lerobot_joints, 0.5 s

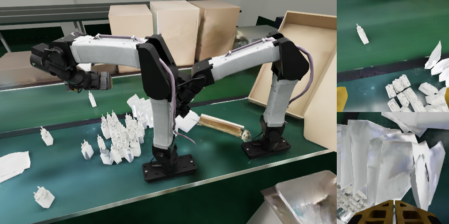R joints 70 99 75 -40 13 115, 171 168 131, 35 32 -88, -65 -60 -47, 0. L joints 60 90 88 -69 45 63, 265 442 263, 72 -14 -68, -18 -98 1, 94. Camera -361 305 613, 74 -19 -65, -24 -97 0
{"right_j1.pos": 70.4, "right_j2.pos": 99.5, "right_j3.pos": 74.5, "right_j4.pos": -39.9, "right_j5.pos": 13.4, "right_j6.pos": 115.0, "right_grip.pos": 0, "left_j1.pos": 60.3, "left_j2.pos": 90.4, "left_j3.pos": 87.8, "left_j4.pos": -68.6, "left_j5.pos": 44.8, "left_j6.pos": 62.6, "left_grip.pos": 100}

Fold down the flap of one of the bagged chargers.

{"right_j1.pos": 71.5, "right_j2.pos": 97.1, "right_j3.pos": 67.2, "right_j4.pos": -37.0, "right_j5.pos": 13.5, "right_j6.pos": 116.3, "right_grip.pos": 0, "left_j1.pos": 60.3, "left_j2.pos": 90.4, "left_j3.pos": 87.8, "left_j4.pos": -68.6, "left_j5.pos": 44.8, "left_j6.pos": 62.6, "left_grip.pos": 100}
